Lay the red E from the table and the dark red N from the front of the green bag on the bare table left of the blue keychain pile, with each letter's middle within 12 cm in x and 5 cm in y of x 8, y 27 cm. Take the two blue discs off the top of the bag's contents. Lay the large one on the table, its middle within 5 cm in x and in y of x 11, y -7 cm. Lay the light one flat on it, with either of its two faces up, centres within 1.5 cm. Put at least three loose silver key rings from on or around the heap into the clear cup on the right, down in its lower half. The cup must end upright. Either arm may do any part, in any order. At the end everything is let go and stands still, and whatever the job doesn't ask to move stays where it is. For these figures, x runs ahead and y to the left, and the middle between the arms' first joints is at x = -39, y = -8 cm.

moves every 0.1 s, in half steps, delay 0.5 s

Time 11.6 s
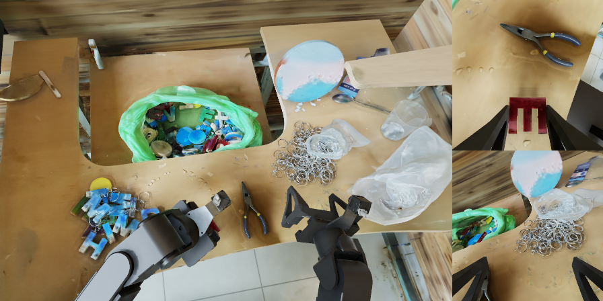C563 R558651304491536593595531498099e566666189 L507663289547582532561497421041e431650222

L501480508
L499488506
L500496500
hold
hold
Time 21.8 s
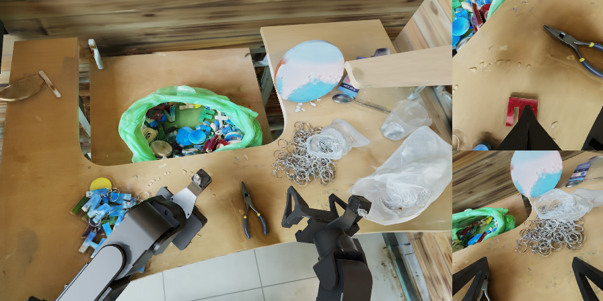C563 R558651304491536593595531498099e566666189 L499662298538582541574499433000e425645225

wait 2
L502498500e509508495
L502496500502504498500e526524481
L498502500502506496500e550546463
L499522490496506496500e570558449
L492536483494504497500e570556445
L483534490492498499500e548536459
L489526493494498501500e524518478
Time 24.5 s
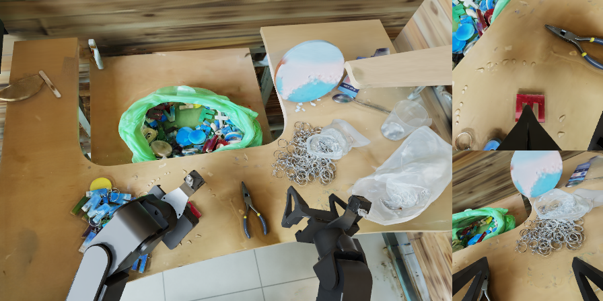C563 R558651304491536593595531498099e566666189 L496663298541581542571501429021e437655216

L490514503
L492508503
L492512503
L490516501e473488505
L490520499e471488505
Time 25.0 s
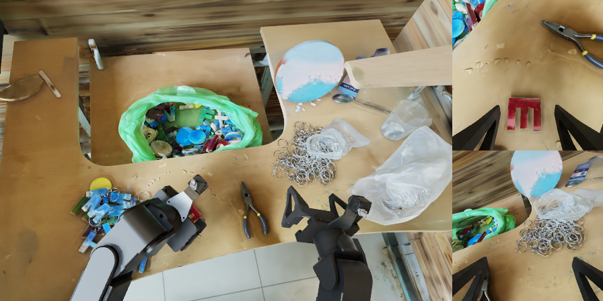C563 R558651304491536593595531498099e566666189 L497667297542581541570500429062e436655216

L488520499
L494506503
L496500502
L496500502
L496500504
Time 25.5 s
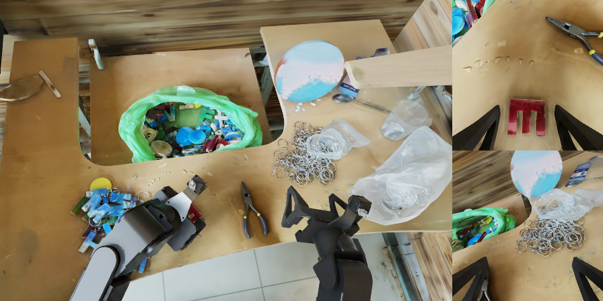C563 R558651304491536593595531498099e566666189 L497670297542581541571500429062e434655216

L496500502
L496500502
L496500502
L496500502
L496500502500500502494
L496498502500500502494
L498486502500502500489
L496476502500502500489
L498456502502502500489
L500438504504500500489e479478528
L499430510506500499489e475474532
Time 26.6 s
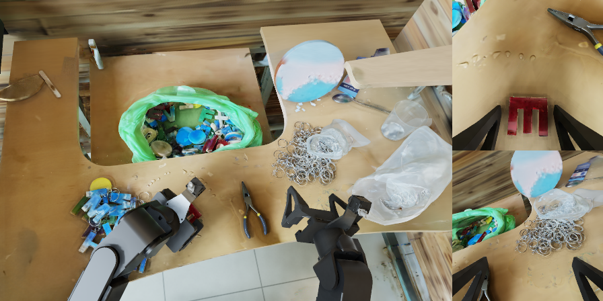C563 R558651304491536593595531498099e566666189 L497671298542581542571500430056e433654216

L495440510510504503489
L499464506506500501494
L502478504504500498494
L502482504504500498494
L502482504504502498505
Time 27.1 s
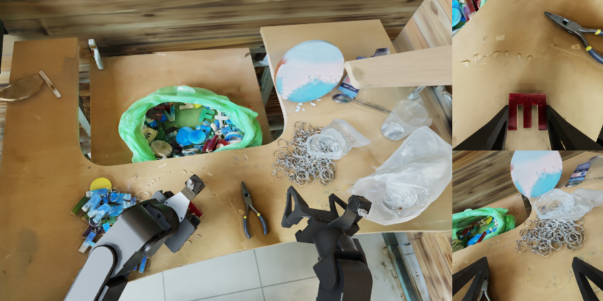C563 R558651304491536593595531498099e566666189 L496665297541582539571498429041e431653218

L502482504e491492509
L500482504
L495486506
L500492504
L500496502
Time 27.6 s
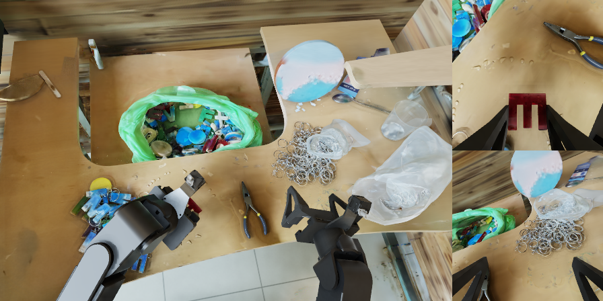C563 R558651304491536593595531498099e566666189 L496663297541582540571499430041e430651220

hold
hold
hold
hold
hold
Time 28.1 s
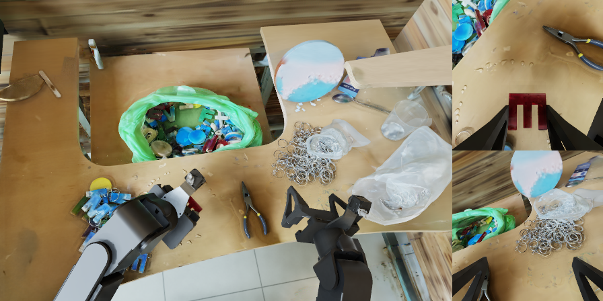C563 R558651304491536593595531498099e566666189 L496660298542581541570499429041e429650220

L491498505500496500500e502502498
L470490519502484498500e505508490
L434482537506468499500e512516481
L399478546508454497500e519524468
L369486539505446492500e525530456
L353500521501438492500e534536447
L331512503499432492500e536536445
L323522478497432492500e538534444
L324538456491432493500e540532444
L344546438489438493500e540528448
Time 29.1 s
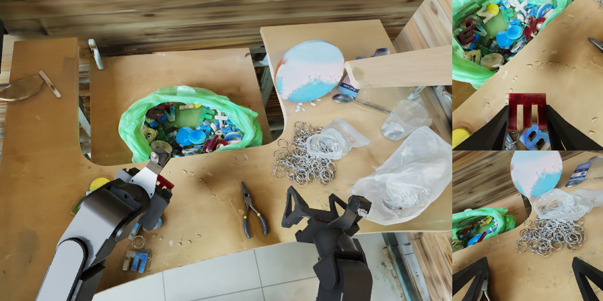C563 R558651304491536593595531498099e566666189 L474654308527578557588504453041e430652217

L370548430491446493500e537524454
L406546432490458495500e532520459
L449538451490476497500e525514472
L489526475494492495500e518508486
L501520486496496498500
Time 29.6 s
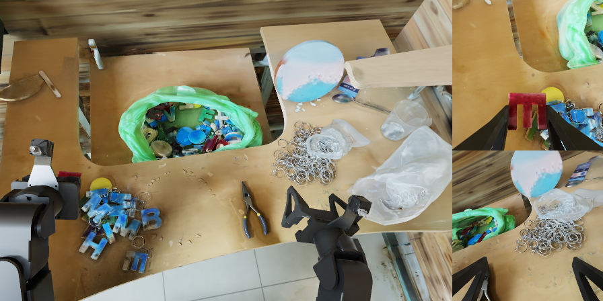C563 R558651304491536593595531498099e566666189 L428656304491578562599502512041e436658207

L507520489
L507520489
L507520489
L505520488
L503516490
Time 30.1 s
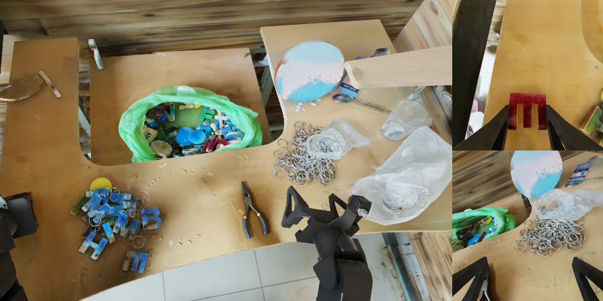C563 R558651304491536593595531498099e566666189 L414659297481580557595501531041e440661202

L501508494
L500504496
hold
hold
hold
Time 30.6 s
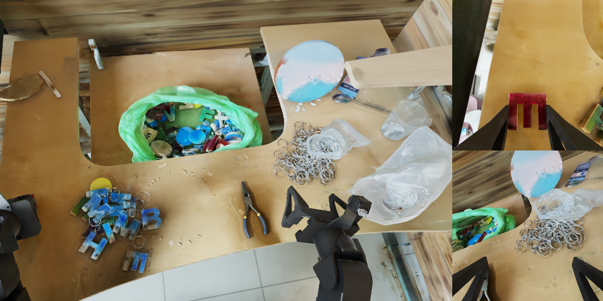C563 R558651304491536593595531498099e566666189 L415661295481581556595500531041e441661201

hold
hold
L500510500
L500518500
L500534498
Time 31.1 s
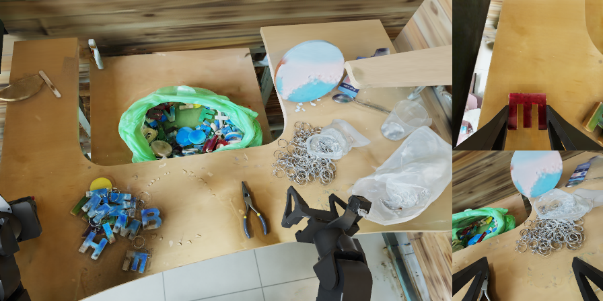C563 R558651304491536593595531498099e566666189 L415662295481581556595500531041e442662200

L500542500
L502544498
L502538498494500497500
L502526500
L500518500
L500514500498502498516
L500512500498502498516
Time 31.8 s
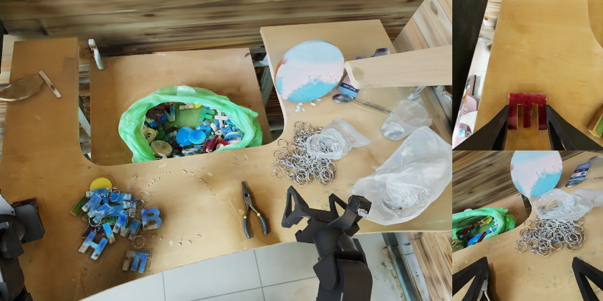C563 R558651304491536593595531498099e566666189 L415667295480580557595501532041e442662199

L500512498496500500510
L500510500
L502510500
L500506500
L500488500502500500500
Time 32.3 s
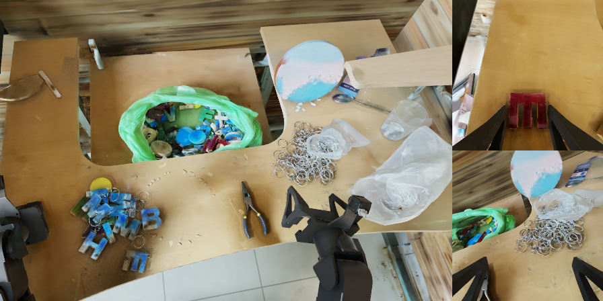C563 R558651304491536593595531498099e566666189 L415669295481580557595501531055e443663198

L500470500506500501500
L498442502512500503500
L500418504517500506500
L497420506517500506500
L497432506516500506500
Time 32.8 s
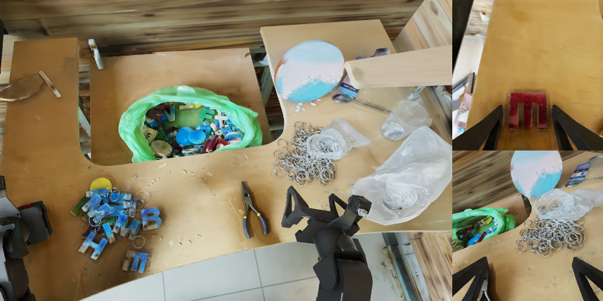C563 R558651304491536593595531498099e566666189 L415670295481581556595501531055e443663198

L497456508510500503500
L497468508506500501500
L495476510
L497474510508500501500
L497476510506500501500
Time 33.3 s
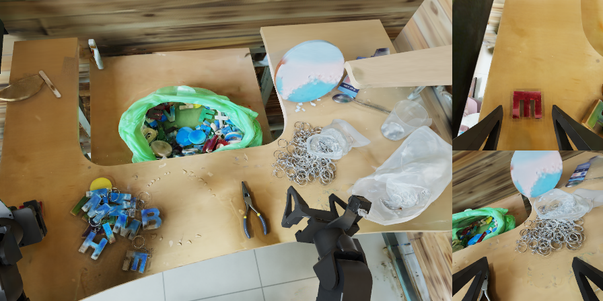C563 R558651304491536593595531498099e566666189 L416660294479576561595501531055e443663198

L497476508
L497480508
L498490504
hold
hold
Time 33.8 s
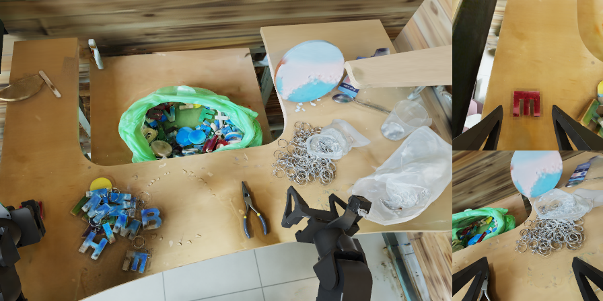C563 R558651304491536593595531498099e566666189 L416659294480576561595500531055e443662198

hold
L509498509502502500500e502500504
L531500529502508496500e502496516
L565504555501518490500e501492534
L600508583501528488500e501486552
L629516596499534486500e503480565
L659520601496538483500e508474577
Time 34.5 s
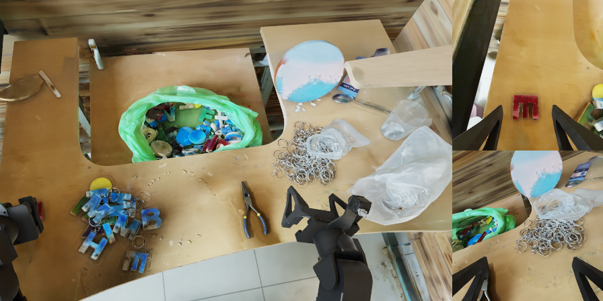C563 R558651304491536593595531498099e566666189 L416656296480575564595499530055e442661202

L681518599491542485500e513466588
L694518590489544489500e514458596
L697522579489544493500e516450596
L693530560484542498500e518442596
L674538544481536504500e520436595
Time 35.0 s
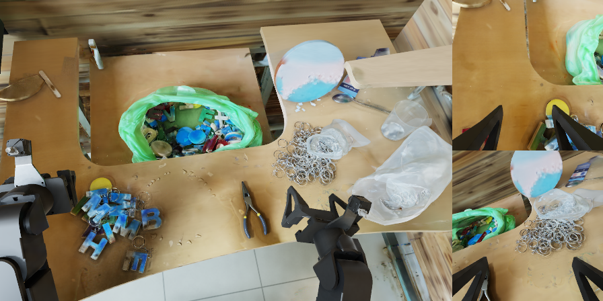C563 R558651304491536593595531498099e566666189 L445654317507573568599487504055e442656215

L651542534483532510500e521428591
L622548525482526516500e523424585
L590552519482520520500e526422577
L560552518483514524500e527424567
L530550521487506527500e526426559
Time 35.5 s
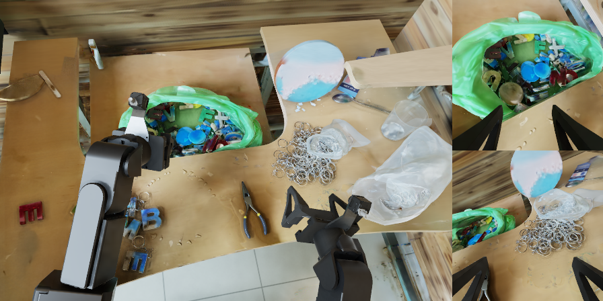C563 R558651304491536593595531498099e566666189 L488655334533575557594479473055e445644236

L508542521489502525500e523432549
L490536521493498525500e522440538
L482526522496496522500e519450528
L482520516496498518500e518464520
L487516509497498510500e513478511
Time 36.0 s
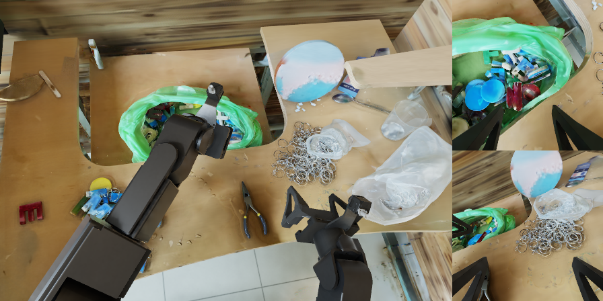C563 R558651304491536593595531498099e566666189 L511662340531585543591487460055e450626255

L494514501497498506500e508492505
L496512500
L498510500
L500508498
L500506498
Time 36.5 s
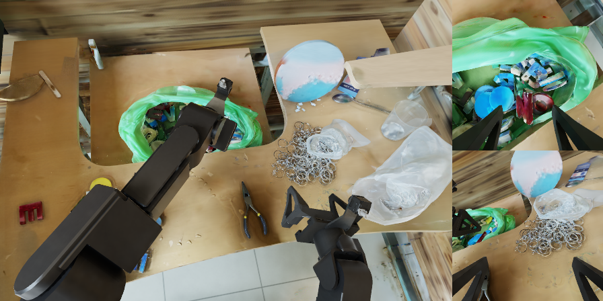C563 R558651304491536593595531498099e566666189 L508665345519590540592498461055e454615262

L500506498
L500504500
hold
hold
hold
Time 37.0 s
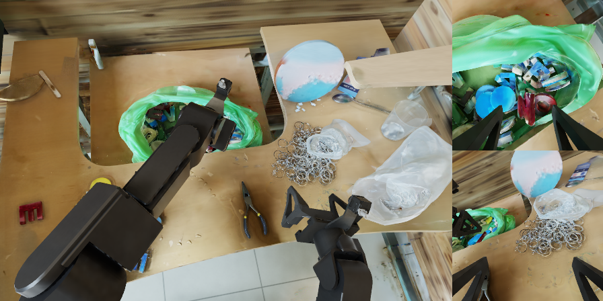C563 R558651304491536593595531498099e566666189 L508666345518590540592499461055e454614263

hold
L502512502500498500494
L506524503500498500494
L508534501500498500489
L506534501498498500489
L502536496496498500489
L498526496498498500489
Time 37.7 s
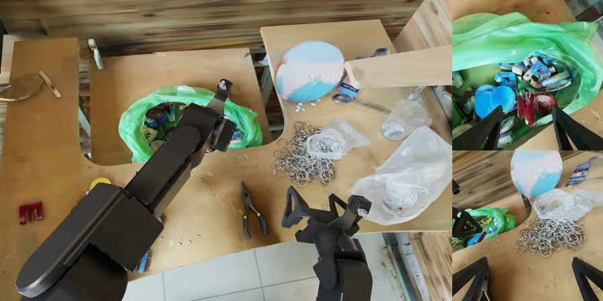C563 R558651304491536593595531498099e566666189 L508667345517590540592499462053e455614263

L499522494498498500490
L501522494
L501524494
L501520492
L501522492
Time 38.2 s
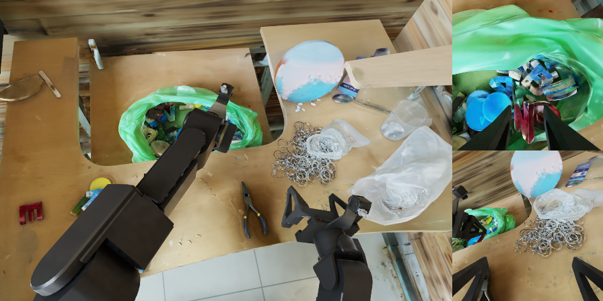C563 R558651304491536593595531498099e566666189 L509672347516590541593500463030e459614263

L503524494e508494503
L501524492e506494503
L497518492
L497514492
L497514492
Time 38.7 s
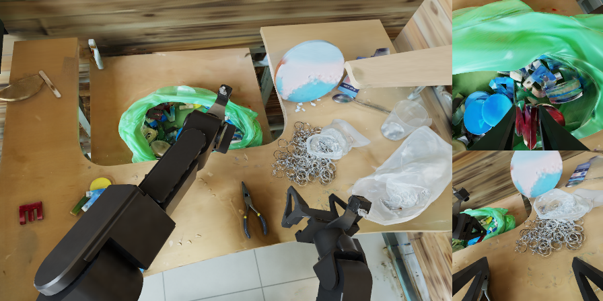C563 R558651304491536593595531498099e566666189 L509674347516589542593500464025e460614263

L499512494
L496510496
L496510496
L496510496
L496510496
L496510496498500502495
L496510496498500502495
L494510495498500500490
L492510497498498500490
L492508497498498500492
L496506496498500500494
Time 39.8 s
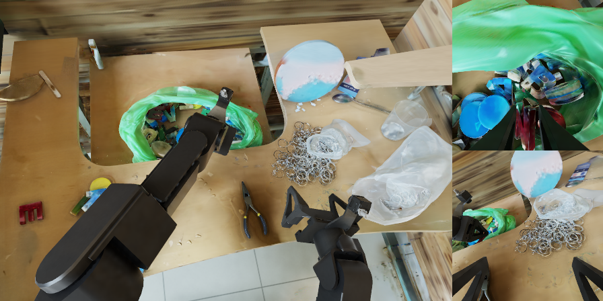C563 R558651304491536593595531498099e566666189 L510676347516589542593500463023e461613264

L496506498498500500495
L500504498498500500495
L498490498498498500505
L496474498
L506446499
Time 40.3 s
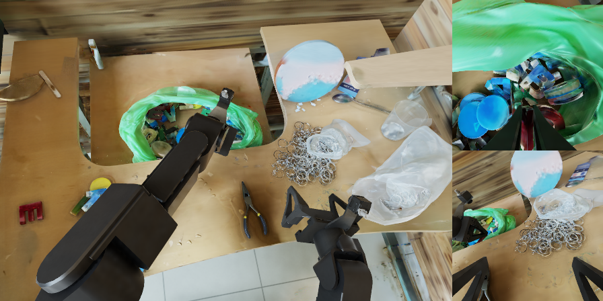C563 R558651304491536593595531498099e566666189 L510676347516589542593500463012e461613264

L510424503504504496500
L513412507507506495500
L517406508506506497500
L517410512506504497500
L511418513508502497500
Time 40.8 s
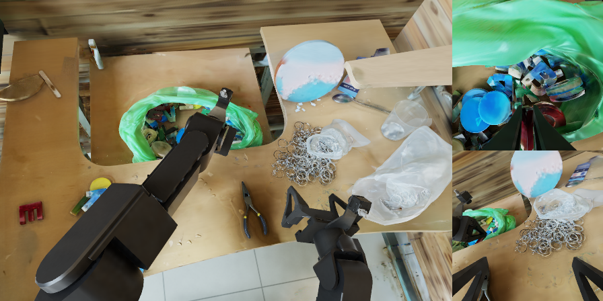C563 R558651304491536593595531498099e566666189 L509674345514591539594501465012e460612264

L503446512506500497500
L501466510506502497500
L499474510
L499474508
L501474508
